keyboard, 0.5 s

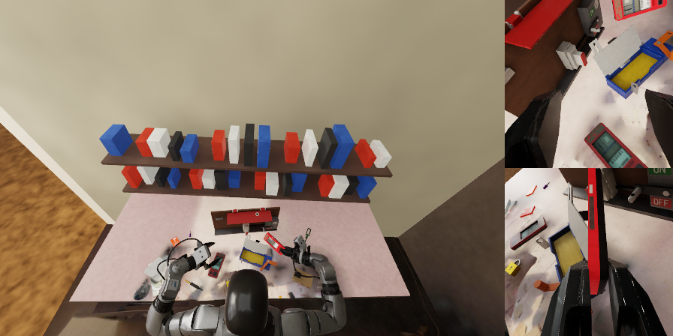R 171 905 348, -80 40 45, 60 41 69, 13. L -130 833 309, 72 41 55, 51 23 -83, 62. Camera 1021, 2 72 70, 100 -3 0

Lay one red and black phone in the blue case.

R> a25 r8 s1 k4 q4 j5 x13 L> d21 f1 w3 i1 e6 j4 x1
